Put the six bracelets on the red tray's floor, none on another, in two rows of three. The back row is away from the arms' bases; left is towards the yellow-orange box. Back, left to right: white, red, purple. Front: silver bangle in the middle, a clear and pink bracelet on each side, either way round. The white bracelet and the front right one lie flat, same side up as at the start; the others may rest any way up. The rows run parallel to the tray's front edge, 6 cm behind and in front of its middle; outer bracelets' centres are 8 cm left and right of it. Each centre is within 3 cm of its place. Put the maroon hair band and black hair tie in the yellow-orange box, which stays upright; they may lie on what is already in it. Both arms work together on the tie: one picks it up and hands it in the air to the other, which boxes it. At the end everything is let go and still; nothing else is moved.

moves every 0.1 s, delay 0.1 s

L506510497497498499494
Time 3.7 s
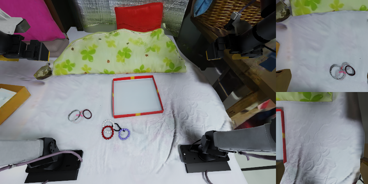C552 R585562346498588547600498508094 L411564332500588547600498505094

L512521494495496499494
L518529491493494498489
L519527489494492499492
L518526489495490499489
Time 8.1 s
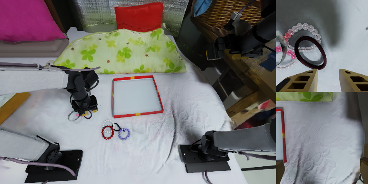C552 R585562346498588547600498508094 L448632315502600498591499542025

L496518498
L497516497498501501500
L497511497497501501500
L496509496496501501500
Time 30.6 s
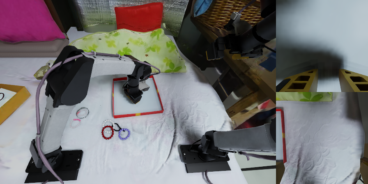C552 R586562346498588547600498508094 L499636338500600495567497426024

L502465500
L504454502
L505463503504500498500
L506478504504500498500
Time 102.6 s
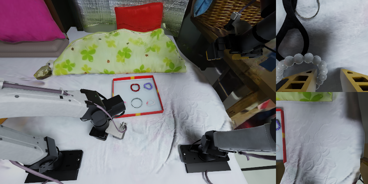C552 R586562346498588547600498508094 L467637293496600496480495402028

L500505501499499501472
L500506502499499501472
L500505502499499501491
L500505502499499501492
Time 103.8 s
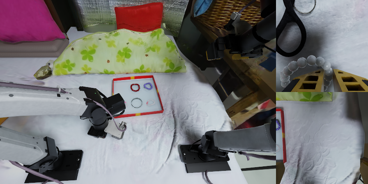C552 R586562346498588547600498508094 L466632292493600494480493402009

L508467508503499495492
L510478509504499495492
L509486508503499495492
L508487507503499496492
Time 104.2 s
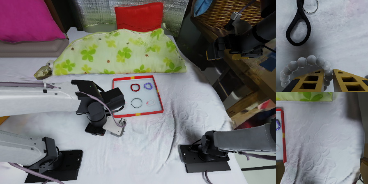C552 R586562346498588547600498508094 L466626293494600495480493402009

L508487507503499496492
L508487507503499496492
L507490506503499496492
L503494504
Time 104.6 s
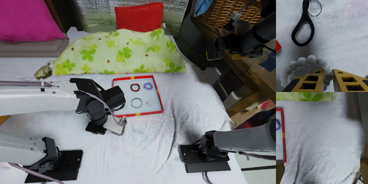C552 R586562346498588547600498508094 L468624294496600496480495402009

L501497502
hold
hold
hold
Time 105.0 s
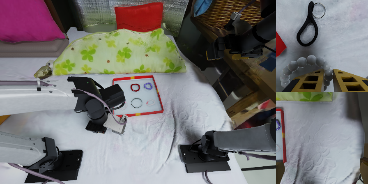C552 R586562346498588547600498508094 L468623294498600497480497402009

hold
L503500512500495500492
L507499524500490500492
L510500535499486501492
L509504537498484502492
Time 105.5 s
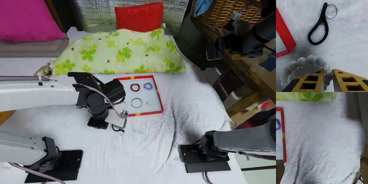C552 R586562346498588547600498508094 L470621300499600498487498401009

L510505538498483502492
L510505537498482501492
L511505538498482501492
L510505538498481502492
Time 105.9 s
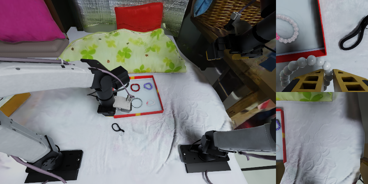C552 R586562346498588547600498508094 L474621313500600498505498400009

L511506537497481502492
L511506537497481502492
R490506496499497499500 L511507538498481501492
R480512492497494498500 L511507538498481501492
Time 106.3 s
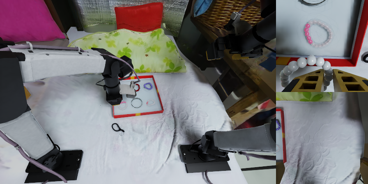C552 R585562346498588547600498509094 L478620327500600498524498403009

R471518487496491497492 L511508538498480501492
R470519484496492497492 L511509538497480501492
R470520483497493496492 L511509538497480501492
R471520484497493496495 L511510538497480501492
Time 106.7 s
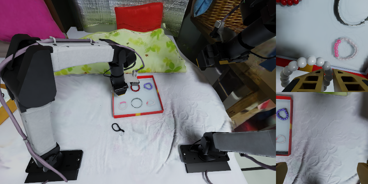C552 R574568342493590542597497522086 L482619341500600498542498409009

R471520484496494496493 L510517537497480502492
R472520485496494496495 L509524535496480502492
R473520485497494496494 L505538525495480503492
R474519485497495496500 L502549516495480503492
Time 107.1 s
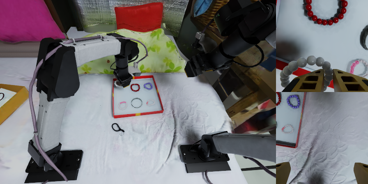C552 R563575336491593537594495535078 L486621354500600497559498419009

R483513489498498496500 L500542506495485503492
R482513490498498496495 L500541501496489503492
R478516489498496496495 L498541497496493502492
R473520486497494496493 L497536494496495502492
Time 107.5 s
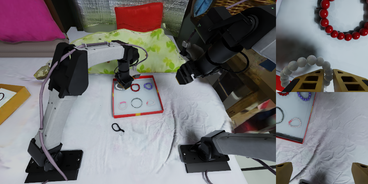C552 R554579332491594533590493544072 L487630357500600496570497428009

R472522485496494496495 L493533488493497504492
R471523486495494495493 L498518492496498502517
R470524486495494495495 L504506497499500500517
R470524486495494495494 L503504497499500500512
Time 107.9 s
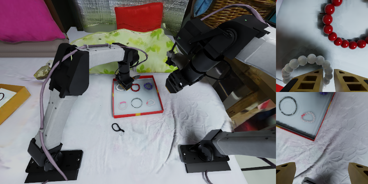C552 R543585326490595528583493555064 L487633358500600496571497430018

R471524485496494495500 L503502497
R471523485496494495493 L503493497
R471523485496494494495 L504485498
R471523485496494494493 L504473499
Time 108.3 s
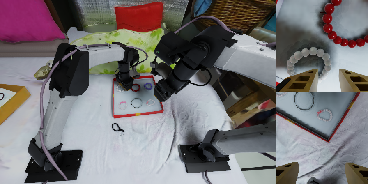C552 R531592320490597522576493565056 L487631357500600496571497430024

R470523485496493495495 L505465500
R469521485497493495493 L495472497502496499500
R469520485497493496500 L485483494504493498500
R467519485497493496494 L471490486502489499500
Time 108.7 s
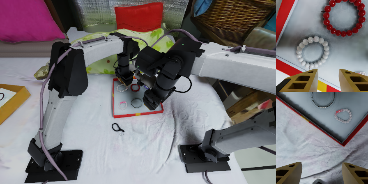C552 R521599314494599516568492573048 L486621357500600497572498431024

R465516486497492497500 L463492482502486500500
R462514485496492498493 L461492481502485500500
R461513485496491499495 L462493480502485500500
R460513484496491500493 L462494480502485500500
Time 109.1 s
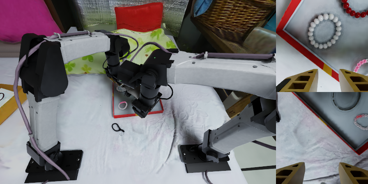C552 R511606309499599511559491580040 L476616353503600501581499441024

R460514483496491500495 L462496481502485500500
R460514482495490499494 L461496480502485500500
R461514481495490499500 L461497480502485500500
R462517481495489499493 L462497480502485500500
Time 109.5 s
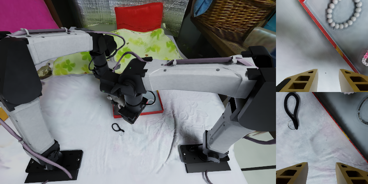C552 R499612303500600507550494586032 L464612348504600506589500454024

R464519481495489498495 L462497481502485500500
R474527486495490499500 L462498480501485500500
R483535491496492499500 L462499480501485500500
R493525495497494499500 L463499480502485500500
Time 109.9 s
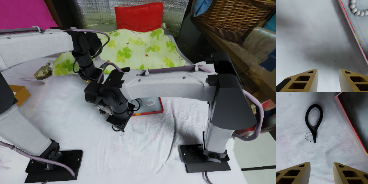C552 R489619299501600503542497591027 L451608344504599511595500469024

R502518494497496497500 L464499481502486500500
R504511494498497497500 L464499480502486500500
R502509495498498498500 L464500480501486500500
R503509495498498497500 L464501480501486499500
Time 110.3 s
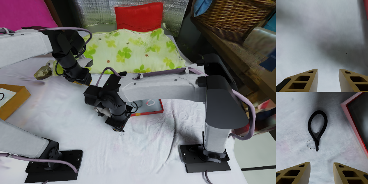C552 R487622299500600502540498592027 L440604339503599517599500484024

R503508495498498497500 L464501480501486499500
R503508496499498498500 L467502480500488499500
R502505497 L473503482499490499500
R501502499 L479506483498492499500
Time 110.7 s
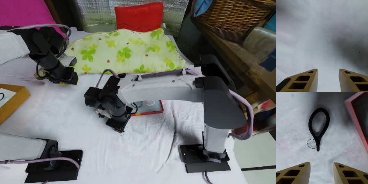C552 R488624298502600501538498592027 L427600336501597523600499500024

L489510486497496499500
L492511486496497499500
L492511487496497498500
L491510487496497498500
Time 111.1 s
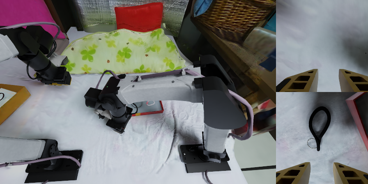C552 R488624297502600501538498593027 L422598334499597525600499508024

L493510488497498498500
L496510488497499498500
L496510489497500498500
L496511489496500498500
